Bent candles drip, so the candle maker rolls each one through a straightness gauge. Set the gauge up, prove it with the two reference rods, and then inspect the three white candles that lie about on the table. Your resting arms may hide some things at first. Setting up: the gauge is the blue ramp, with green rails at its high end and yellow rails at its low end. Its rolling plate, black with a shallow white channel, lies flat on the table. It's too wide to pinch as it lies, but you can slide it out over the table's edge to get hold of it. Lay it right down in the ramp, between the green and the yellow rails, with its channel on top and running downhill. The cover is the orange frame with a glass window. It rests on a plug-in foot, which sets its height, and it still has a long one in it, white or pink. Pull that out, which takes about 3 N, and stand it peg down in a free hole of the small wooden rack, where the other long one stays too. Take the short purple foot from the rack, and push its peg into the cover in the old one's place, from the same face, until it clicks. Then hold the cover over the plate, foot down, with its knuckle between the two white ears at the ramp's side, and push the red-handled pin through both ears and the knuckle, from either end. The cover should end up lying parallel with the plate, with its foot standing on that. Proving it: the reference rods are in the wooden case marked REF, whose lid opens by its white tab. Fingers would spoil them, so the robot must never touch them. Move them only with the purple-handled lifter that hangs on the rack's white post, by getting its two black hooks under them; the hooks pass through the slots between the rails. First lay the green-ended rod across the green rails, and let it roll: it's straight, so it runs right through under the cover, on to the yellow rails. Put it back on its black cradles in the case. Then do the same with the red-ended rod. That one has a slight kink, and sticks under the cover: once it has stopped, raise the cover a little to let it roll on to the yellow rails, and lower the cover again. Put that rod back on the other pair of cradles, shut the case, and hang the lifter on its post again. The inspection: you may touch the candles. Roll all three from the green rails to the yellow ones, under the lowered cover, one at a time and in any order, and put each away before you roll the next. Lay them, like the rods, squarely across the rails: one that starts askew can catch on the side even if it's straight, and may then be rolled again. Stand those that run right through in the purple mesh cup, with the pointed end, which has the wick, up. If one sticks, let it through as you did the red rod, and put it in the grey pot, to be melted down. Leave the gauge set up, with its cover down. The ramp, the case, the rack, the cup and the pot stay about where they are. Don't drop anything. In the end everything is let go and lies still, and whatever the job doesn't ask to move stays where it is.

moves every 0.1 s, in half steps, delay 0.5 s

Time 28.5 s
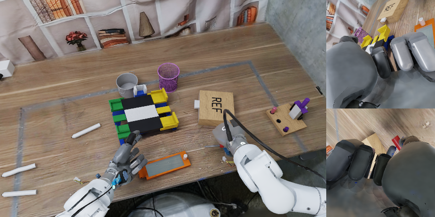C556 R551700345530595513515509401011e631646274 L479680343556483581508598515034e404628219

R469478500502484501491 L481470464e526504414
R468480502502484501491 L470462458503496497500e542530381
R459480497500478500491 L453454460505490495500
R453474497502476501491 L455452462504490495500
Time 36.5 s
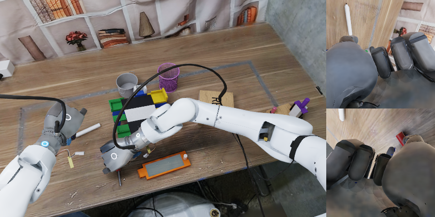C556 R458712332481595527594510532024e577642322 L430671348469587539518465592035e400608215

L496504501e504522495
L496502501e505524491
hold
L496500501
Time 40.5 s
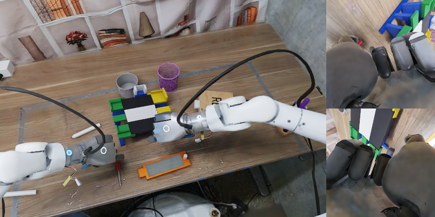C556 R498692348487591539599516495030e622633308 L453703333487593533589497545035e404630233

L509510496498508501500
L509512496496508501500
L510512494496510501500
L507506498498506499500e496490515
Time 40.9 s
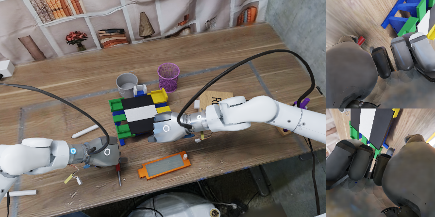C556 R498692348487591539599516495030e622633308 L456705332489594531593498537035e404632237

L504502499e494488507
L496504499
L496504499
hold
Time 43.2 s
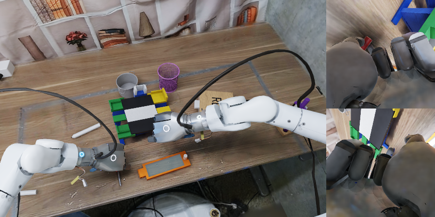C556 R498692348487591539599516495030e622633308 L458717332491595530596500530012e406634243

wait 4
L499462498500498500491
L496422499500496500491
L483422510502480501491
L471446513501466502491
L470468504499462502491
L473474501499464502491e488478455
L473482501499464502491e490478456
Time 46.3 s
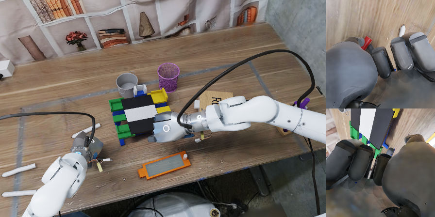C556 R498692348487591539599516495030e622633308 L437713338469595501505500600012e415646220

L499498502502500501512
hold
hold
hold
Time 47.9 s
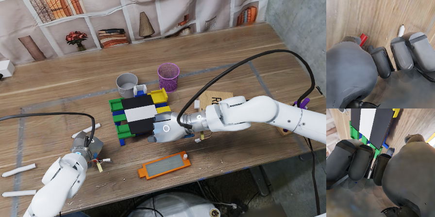C556 R498692348487591539599516495030e622633307 L437713339469595502505499600024e415646219

R548484534503522503500 L529440502505494491508
R551482539505522504500 L542442499504492487508
R552482537505522504500 L553446496502492484500
R530490519501512502500 L552448498502492484509
R510498503 L554446499504492485509
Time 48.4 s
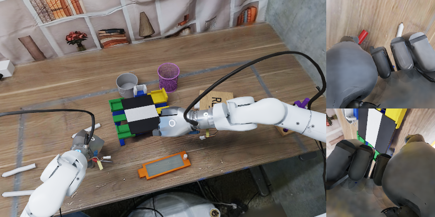C556 R504689353489590542597519486030e627630304 L439707338471596501504501600032e415646220

Re498514491 L554446501504492485500
Re496518491 L563458499505492483510
L571468497505490481509
L574476494504490478505e523522508
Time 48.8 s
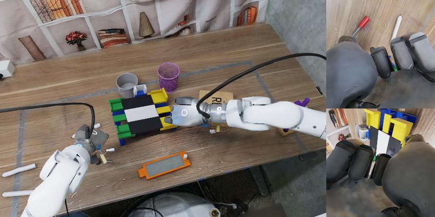C556 R513686361493588546594522472030e633625300 L447696337480598500499499600042e416647220

L576490494502490478509e524520503
L574502494503490480508
L577506491504492478500
Re498514493 L576522488502492478508
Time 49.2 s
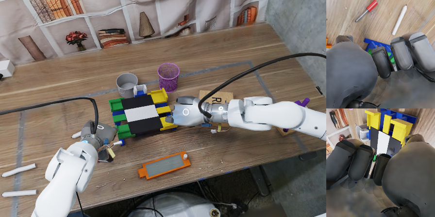C556 R513685361492588546593523472030e633626298 L458687336491600502491497600054e421652221

Re496516493 L570536488502490480508
L568544488500490479500
L562552486499492481500e541516474
L555556489499492483500e537512473
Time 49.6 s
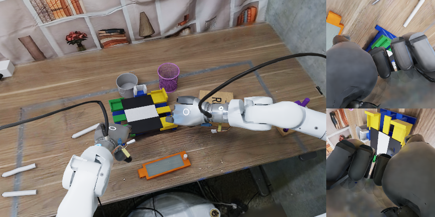C556 R513686361493589546593522472030e633627298 L472685335505600505483496598063e427657221

L549556489497494487500
L534538491498496491500
L527532493500496494506
Re496514493 L524528496500496492506
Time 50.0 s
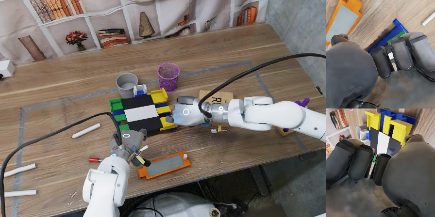C556 R513686361493588546593522472030e632629297 L485691334518598508476496597070e437662217

Re496514493 L525530492498496491500
L518524495500496494500
L518520495
L514518496499498496500
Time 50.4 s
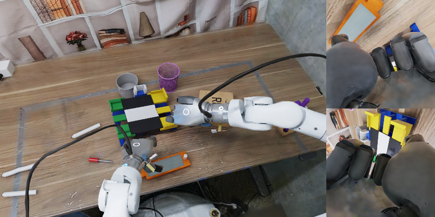C556 R514686361493589546593522472030e632629297 L493700333525596509472498596072e443664213

L511514497
L511514497499498498500
L513514497501498496500
L511512499
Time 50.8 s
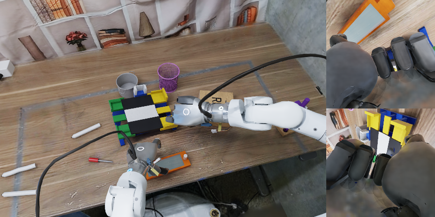C556 R514686361493588546593522472030e632630296 L496704333529595510470499595076e446665211

L505510495
Re497510495 L502504499
Re497510495
hold
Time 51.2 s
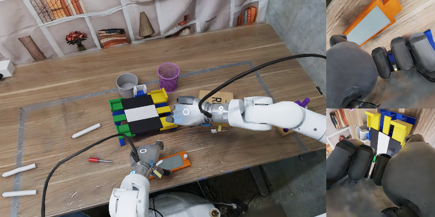C556 R514686361493588546593522472030e632631296 L499706332531594511469499595076e448665210

hold
hold
L502516501
L504528501
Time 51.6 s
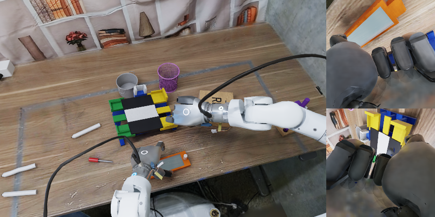C556 R513686361493588546593522472030e632631296 L500708332532594511468499595076e448665209

L505530497
L505524497
L504518499
L504516499
L504516499
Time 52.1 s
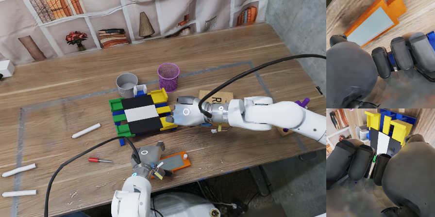C556 R514686361493589546593522472031e632632296 L500709332532594512468499595076e449665209

L504516499
L504516499
L504510499
L502504501498500499460
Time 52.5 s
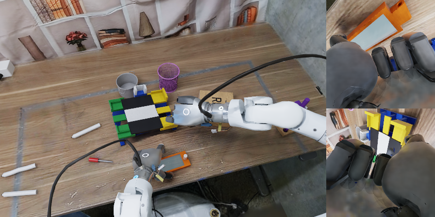C556 R514686361493588546593522472031e632632296 L501714332532594511468500595076e449665209

L502500501500500500460
L500500500500500500460
L500500500500500500460
L500498500500500500460
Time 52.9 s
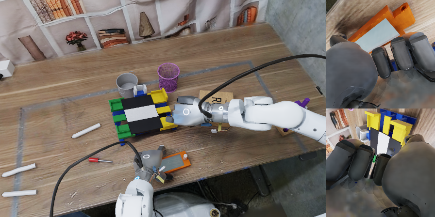C556 R514686361493588546593522472031e632632296 L501717332532594511468500595076e450666209

hold
hold
hold
hold
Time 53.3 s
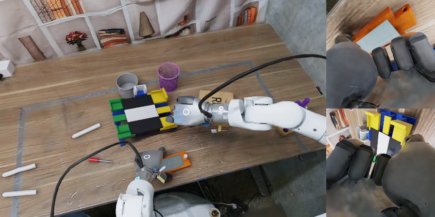C556 R514686361493588546593522472031e632632296 L501717332532594511468500595056e450666209

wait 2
R505516474485506500500
R512532451471512500500
R509524461479508500500
R509526461481508501500
R510532449470512502500
R509526461479508502500
R509524467483508501500
R509524461477510502500
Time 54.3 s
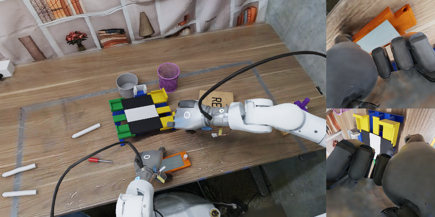C556 R515689355495593535592518465031e632632294 L501717332532594511468500595056e450666209

R509526459477508500500
R506516479488504499500e500512485
R505518489494502500500e497516487
R501520490493502502500
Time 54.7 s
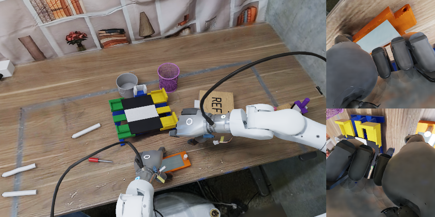C556 R517695347495598521589513456031e633632292 L501717332532594511468500595056e450666209

R503522490494504500500
R501516490
R501516490496502501500
R500514492
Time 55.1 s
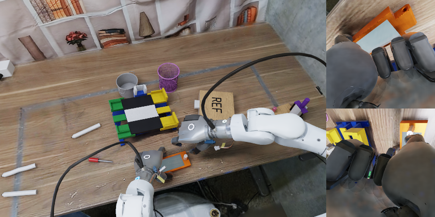C556 R518699341496600509587508451031e634634289 L501717332532594511468500595056e450666209

R500514492496502501500
R500514492496502501500
R500510494
R499506496
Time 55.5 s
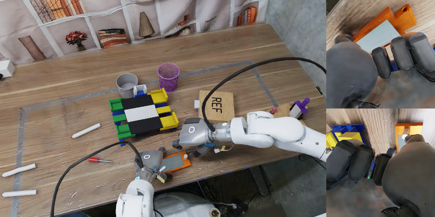C556 R519702340496600506586506449031e633635288 L501717332532594511468500595056e450666209

hold
hold
hold
hold
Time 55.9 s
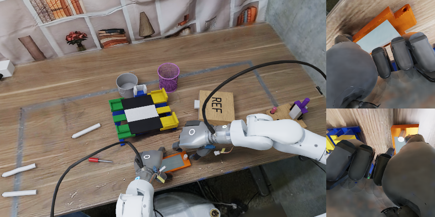C556 R519705339496600503586506448031e633636287 L501717332532594511468500595056e450666209

R500510500
R499518502
R500520500
R498512499
R498510501
R499510502
R500512500
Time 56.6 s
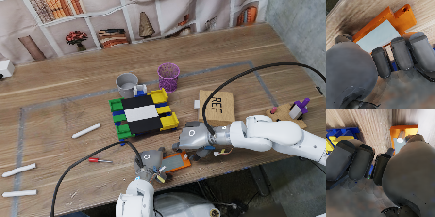C556 R519706339495600503585506448031e633637287 L501717332532594511468500595056e450666209

R499514502
R498510499
R498504499498500499469
R498500501500500500469
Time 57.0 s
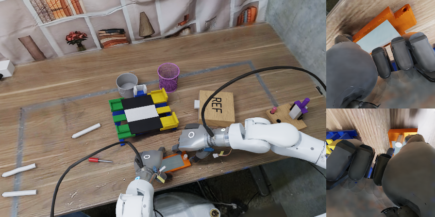C556 R519710339495600503585506448031e632638286 L501717332532594511468500595056e450666209

R499500502500500500492
R502500501500500500492
R502500501500500500492
R500498500
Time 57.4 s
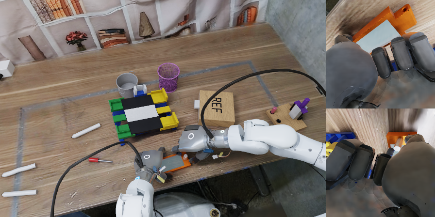C556 R519712339495600503585505448020e631639286 L501717332532594511468500595056e450666209

R500498500
R502500501
R501500502
R500498500
R502500501
R502492501
R500486500
R499478502
R498474501 L498504499
R498464501 L498504499
R499454502
R499466504
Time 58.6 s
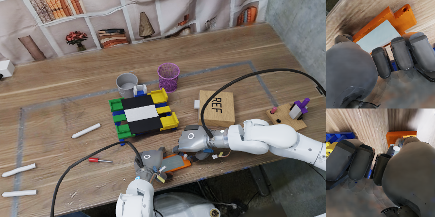C556 R519712339495600502585505448010e632639286 L502717332532594511468500595056e450666209

R501486504
hold
hold
hold
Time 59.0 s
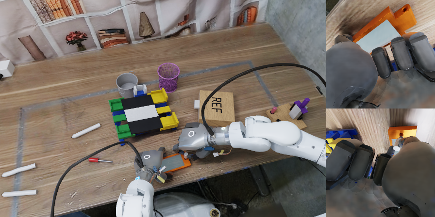C556 R519706338495600502585505448010e632637287 L501717332532594511468500595056e450666209

hold
hold
hold
hold
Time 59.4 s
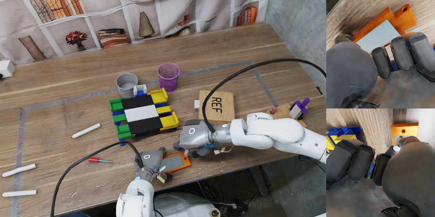C556 R519704339495600502585505448010e634635287 L501717332532594511468500595056e450666209

hold
R518474516500512500492
R539450532500522500492
R553456542502528499492
R556472543502530499492
R546484529502524501492e515498461
R548486530502524501492e509512453
R553484532499528502492
R550486531500524500492
R550488529500524500492
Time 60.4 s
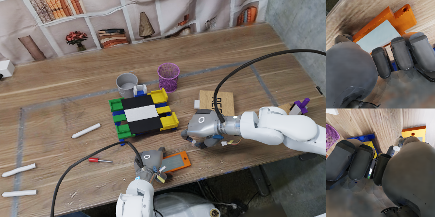C556 R526695346495600503576506435010e638629284 L501717332532594511468500595056e450666209

R557488533500528500492e502520455
R551490527500526500492e499522460
R551492527499526502492
R558494529499528502492
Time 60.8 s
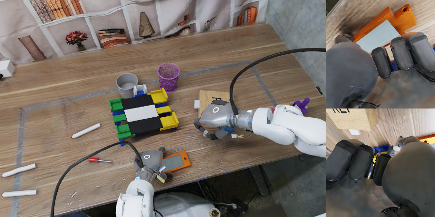C556 R536692353496600505563507422010e641628277 L501717332532594511468500595056e450666209

R555496526500524500492
R556498522500524500492
R561500526500528500492
R556502522498526499492
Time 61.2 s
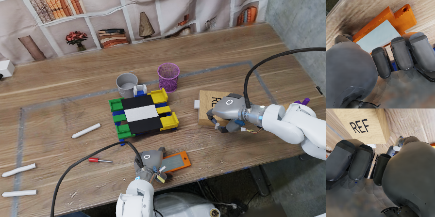C556 R546690359496600506548507412010e642630270 L501717332532594511468500595056e450666209

R557504520498524499492
R564504522500528500492
R559506521500526500492
R560510517498526501492
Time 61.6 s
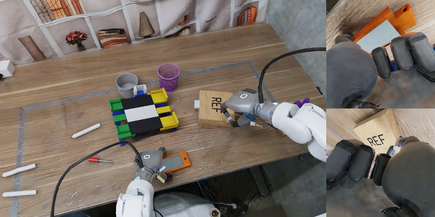C556 R558689364497600507531508405010e642631265 L501717332532594511468500595056e450666209

R567510519498528499492
R564512516498526499492
R563514513498524499492
R569516513498528499492
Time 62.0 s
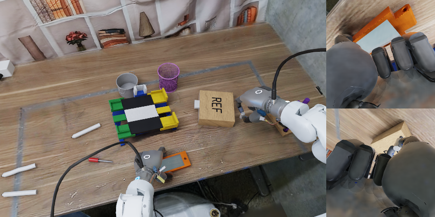C556 R569689369499600507513507401010e641633261 L501717332532594511468500595056e450666209

R565516512500526500492
R561518511500524500492
R568522511498526499492
R564522508498526499492
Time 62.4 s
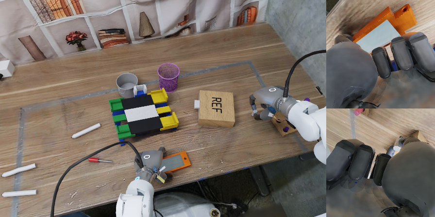C556 R581690372499600506495506400010e640635258 L501717332532594511468500595056e450666209

R562520509498526499492
R558518508498524501492
R550516508500520500492
R542514508500516500492
